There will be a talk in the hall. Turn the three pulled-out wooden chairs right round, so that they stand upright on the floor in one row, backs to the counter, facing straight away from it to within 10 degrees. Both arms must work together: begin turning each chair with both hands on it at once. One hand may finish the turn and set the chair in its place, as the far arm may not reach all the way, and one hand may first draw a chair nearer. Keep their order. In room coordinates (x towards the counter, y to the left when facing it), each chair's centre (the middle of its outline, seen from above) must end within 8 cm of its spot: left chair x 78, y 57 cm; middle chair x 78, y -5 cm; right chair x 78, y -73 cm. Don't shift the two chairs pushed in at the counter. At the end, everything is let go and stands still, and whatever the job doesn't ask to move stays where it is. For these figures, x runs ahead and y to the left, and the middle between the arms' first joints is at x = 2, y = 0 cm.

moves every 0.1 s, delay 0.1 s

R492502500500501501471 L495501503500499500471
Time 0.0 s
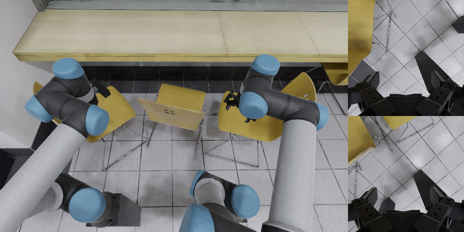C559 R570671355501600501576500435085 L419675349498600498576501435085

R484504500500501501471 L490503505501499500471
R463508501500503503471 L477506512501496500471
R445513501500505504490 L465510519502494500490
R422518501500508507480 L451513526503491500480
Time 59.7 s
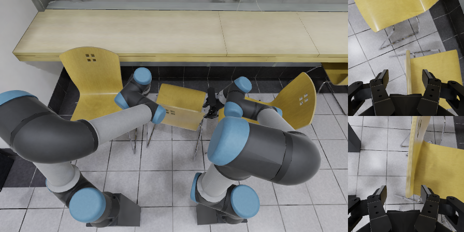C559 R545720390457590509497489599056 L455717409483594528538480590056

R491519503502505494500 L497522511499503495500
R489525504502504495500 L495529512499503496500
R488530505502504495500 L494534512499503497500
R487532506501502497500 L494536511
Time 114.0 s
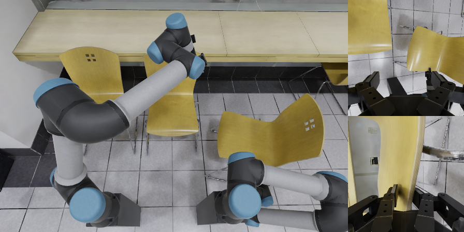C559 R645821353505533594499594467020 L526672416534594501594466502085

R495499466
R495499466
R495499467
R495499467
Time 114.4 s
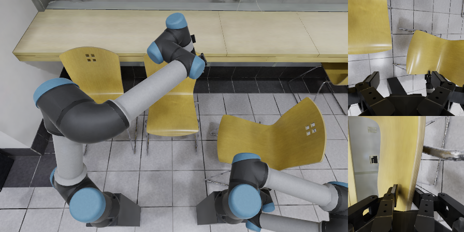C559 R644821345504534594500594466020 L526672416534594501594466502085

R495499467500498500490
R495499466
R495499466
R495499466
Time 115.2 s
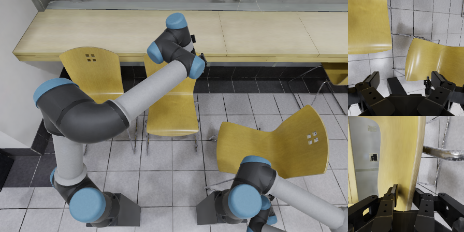C559 R642821330502534594500594466020 L526672416534594501594466502085

R495499466
R495499466
R496499466
R496499466
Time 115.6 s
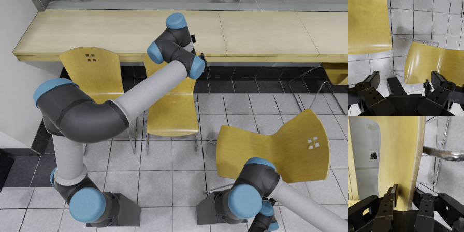C559 R641821322501533594500594467020 L526672416534594501594466502085

R496499466500499500490
R496499466
R497499470
R497499474
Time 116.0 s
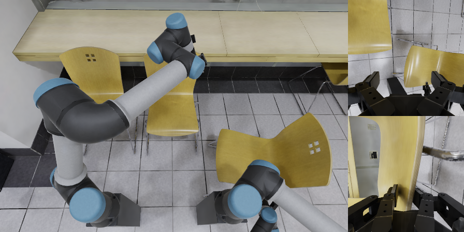C559 R640821315501533594500594467020 L526672416534594501594466502085

R498499481500499500540
R499499486500499500540
R500499491499499500540
R500499494499499500540
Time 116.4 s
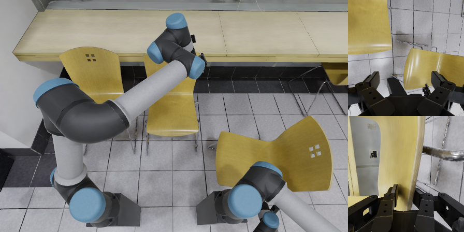C559 R639821310500533594500594467022 L526672416534594501594466502085

R500499497500499500540
R500499498500500500537
R500499499500500500523
R500499500500500500516
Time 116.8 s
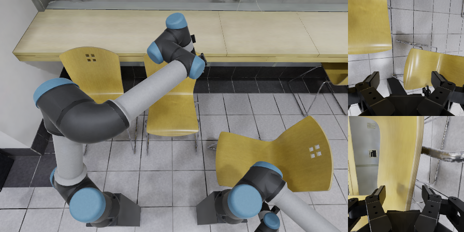C559 R639821309499534594501594466061 L526672416534594501594466502085

R500499500500500500513
hold
hold
hold
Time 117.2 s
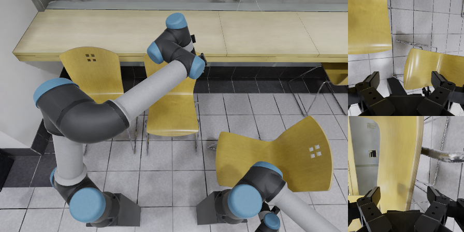C559 R639820309499534594501594466076 L526672416534594501594466502085

hold
R499498497
R500497493
R500494484
R500492476
R500488465
R500485457
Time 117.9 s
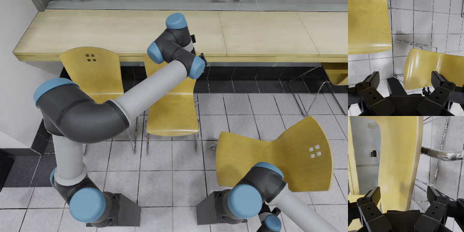C559 R639819305499534594501594466076 L526672416534594501594466502085

R500480458499499499480 L504507500500500500460
R500477462498497499480 L508513500500500500460
R500459473495492496480 L521533500501501499460
R500442484492486493490 L532552500
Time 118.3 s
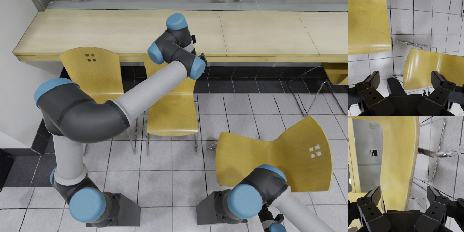C559 R639815296499534594502594466071 L527673416534594501594466502081

R502421498488481488489 L543569501501502498460
R504405509486477485500 L550580501502502498460
R508395521484474482500 L553583501502502498463
R511390530482473480500 L554584501502502498466
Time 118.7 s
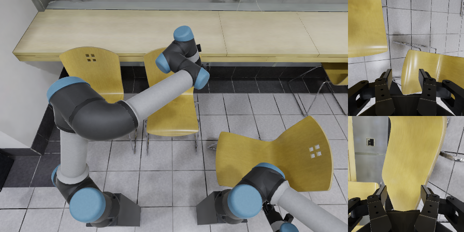C559 R640798294489543590514590459056 L537687416536593501593464500043

R515389539481472479500 L553583501502502497471
R518390545480473479500 L553581501502502497482
R523393551480473479500 L552580501503502497495
R527395554479474480500 L552579501503502497500
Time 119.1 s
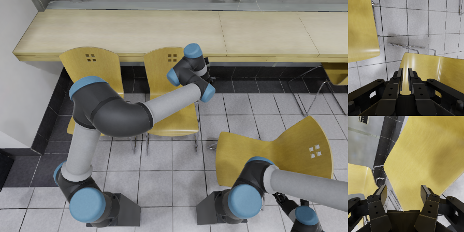C559 R644771301478559578539578451056 L550706417538592503592462498011

R532398558478474481500 L552579501503502497500
R537400561476474482500 L552579501503502497500
R543404564474474484500 L553579501502503497500
R547406566473474485500 L554580502502503497500
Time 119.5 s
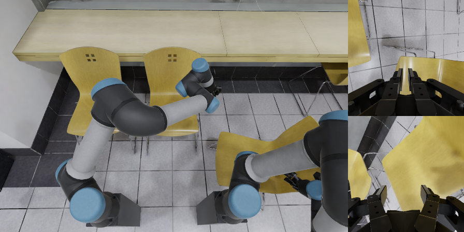C559 R652747314473576560561561450056 L562725417540591504591460495011

R553411569472474487500 L555581502502503498500
R558415571470474489500 L556583502502504498500
R565422573469473491500 L558586502502504498500
R570428574467473493500 L560589502502504497500
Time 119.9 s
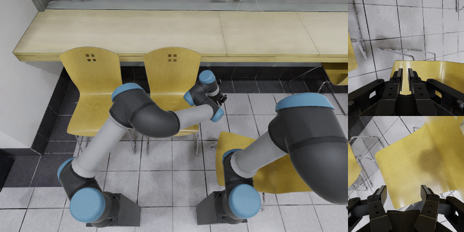C559 R664727329471590534577542453056 L576744418542590505590458492011

R576439574466471496500 L561594502501505497500
R580449574465470498500 L562599501501505497500
R581465569465469500500 L561603499500505498500
R581478564465468501500 L560607497500505498500
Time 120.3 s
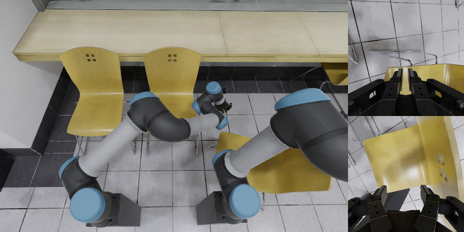C559 R682711346471596501589527463056 L590766419545589504589456488011

R570497549468470501500 L552603494500505498500
R559511537472472501500 L544599491500505498500
R540520521478477500500 L530582489500504498500
R525524510484482499500 L519566489501503499500
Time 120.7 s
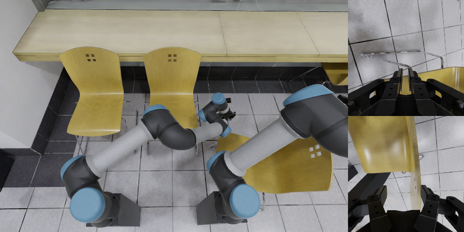C559 R700708358474591468596520480056 L604790418546589502588454484011

R514519504490488499500 L510544491
R507514502494493499500 L504527494
R504509501497496500500 L502515496
R502505502 L500508498
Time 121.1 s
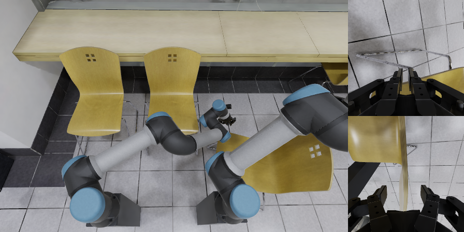C559 R704713359479587456598518489056 L607802416547588502587454483011

R501503502 L500504499
R501502502 L500503500
R501502502
hold
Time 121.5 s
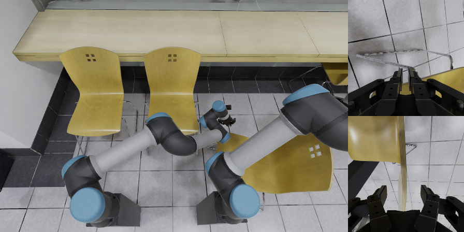C559 R704713359479587455598518490056 L607804415547588502587454482011

hold
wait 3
R499503497 L499503498499499502500
R499506496 L499507497500499503500
R499510493500499500500 L497511494500497508500
